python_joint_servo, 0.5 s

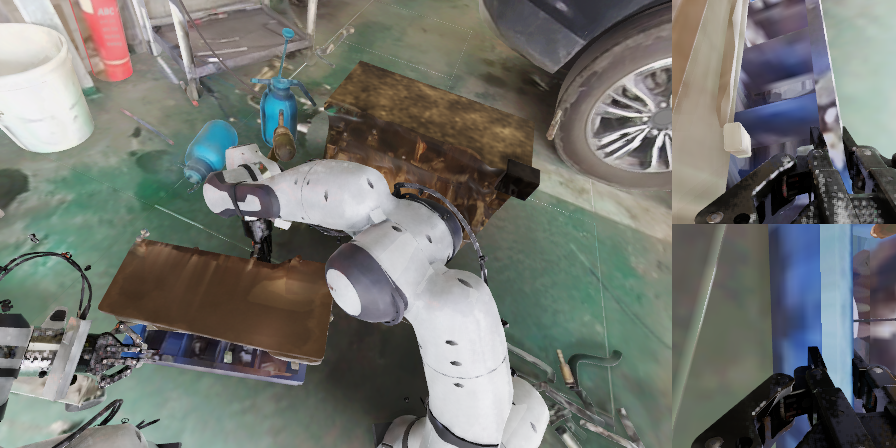R joints 31 41 4 -87 7 97 -52, 443 43 91, -51 -17 -84, -86 18 49, 21. L joints 11 -4 28 -168 -48 118 9, 227 293 97, 6 -81 -59, -91 20 -36, 15. Camera 3 0 920, 58 -16 -80, -9 -99 14
right.servo_j([0.544, 0.718, 0.063, -1.516, 0.114, 1.695, -0.915])
right.gripper.move(0.021)
left.servo_j([0.197, -0.074, 0.480, -2.937, -0.830, 2.060, 0.161])
left.gripper.move(0.015)

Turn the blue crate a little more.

right.servo_j([0.548, 0.730, 0.065, -1.474, 0.105, 1.662, -0.925])
right.gripper.move(0.000)
left.servo_j([0.209, -0.114, 0.490, -2.967, -0.841, 2.057, 0.157])
left.gripper.move(0.000)
